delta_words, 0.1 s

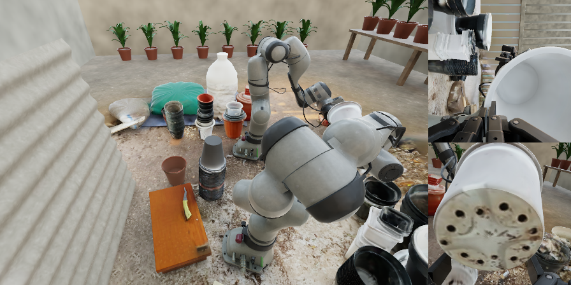R 600 539 764, 22 26 94, 97 -17 -18, 88. L 614 547 870, -17 -4 -99, 1 -100 4, 4. Camera 932, 0 60 80, 100 0 0

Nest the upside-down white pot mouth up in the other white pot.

R left 1 up 3 near 3 tipaway 0 L right 1 away 2 tipaway 0 close 4
